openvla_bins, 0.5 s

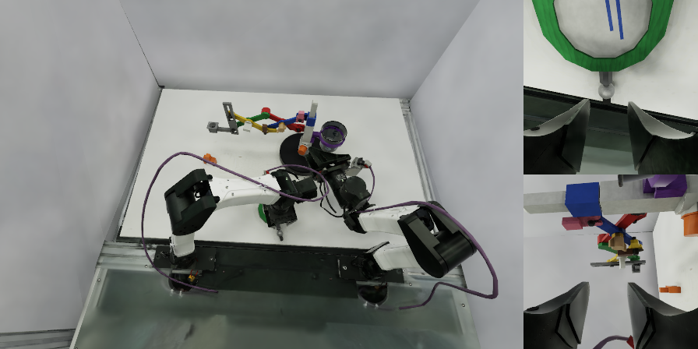R 163 -65 867, -34 -84 41, -9 46 88, 42. L 60 162 899, -3 36 93, 97 -21 11, 40. Camera 930, 0 -47 -88

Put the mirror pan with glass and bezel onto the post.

128 128 128 128 128 128 113 127 135 141 128 128 128 104
